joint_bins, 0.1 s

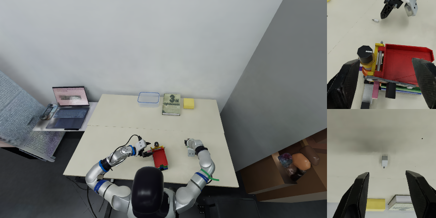R joints -89 -60 99 28 -59 -38 16, 390 -228 56, 48 -2 -88, 0 100 -2, 40. L joints -55 75 -34 -27 -77 40 -20, 283 42 193, 35 -79 -50, -92 -39 -3, 59. Camera -48 -63 1021, 62 3 -79, 2 -100 -2

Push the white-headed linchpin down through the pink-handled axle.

130 129 128 129 128 132 129 124 128 127 128 129 127 128 128 189
